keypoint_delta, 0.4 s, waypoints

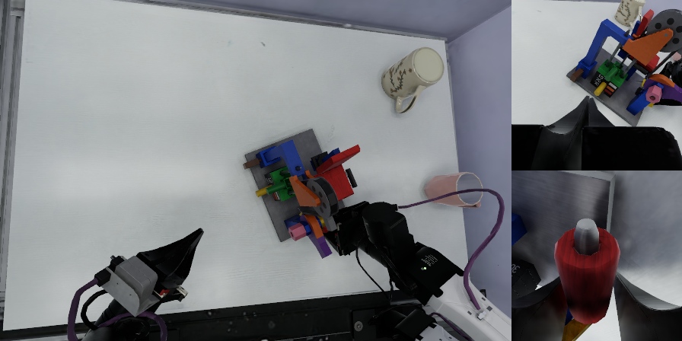R 327 673 -38, -17 92 36, 36 40 -84, 40. L 20 493 -44, 59 -1 81, 75 -37 -55, 0. Camera 700, 23 97 12, 97 -23 0

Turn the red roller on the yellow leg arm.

R496488511499485517492492529 L500500500
